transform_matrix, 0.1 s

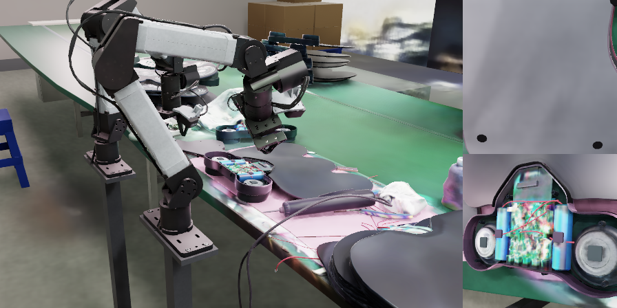R 234 -171 177, 39 53 -75, -4 -80 -59, 98. L 233 295 33, 1 -1 -100, -92 -40 0, 98. Camera -371 -1055 526, 48 80 -35, 86 -52 0
right matrix: 0.920 -0.044 0.389 0.234 -0.264 -0.804 0.533 -0.171 0.290 -0.593 -0.752 0.177; gripper: 0.098
left matrix: 0.401 -0.916 0.007 0.233 -0.916 -0.401 -0.006 0.295 0.008 -0.004 -1.000 0.033; gripper: 0.098

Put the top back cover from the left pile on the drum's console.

right matrix: 0.920 -0.044 0.388 0.234 -0.264 -0.804 0.533 -0.171 0.289 -0.593 -0.752 0.176
left matrix: 0.406 -0.914 -0.007 0.231 -0.914 -0.406 -0.013 0.292 0.009 0.012 -1.000 0.024
